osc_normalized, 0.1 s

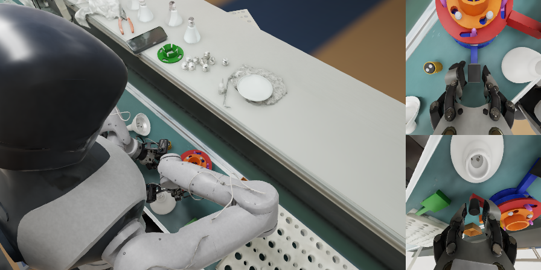R 221 -52 91, 0 0 -100, 62 78 0, 35. L 270 106 72, 41 -46 -79, -75 -66 0, 35. Camera 64 -334 1065, 38 35 -85, 68 -74 0

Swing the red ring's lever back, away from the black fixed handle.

[0.006, 0.001, 0.006, 0.000, 0.000, 0.000, 1.00, 0.003, -0.005, 0.004, -0.004, -0.002, 0.004, 1.00]
